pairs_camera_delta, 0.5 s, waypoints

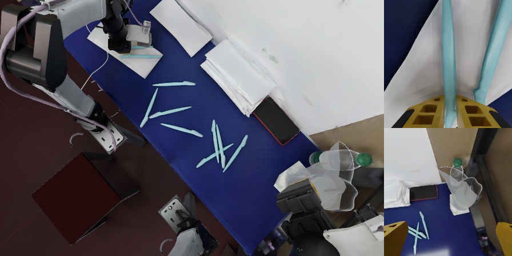R 222 145 393, 59 -28 75, 54 84 -12, 94. L -230 -282 834, -1 16 99, 5 99 -16, 10. Camera 812, 0 -14 -99

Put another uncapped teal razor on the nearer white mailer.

R: position x=+0 y=+0 z=+0 rotation rx=+0.0 ry=-0.1 rz=+0.0 | L: position x=+0 y=+0 z=-4 rotation rx=-0.2 ry=+0.1 rz=+0.4 grip=+13
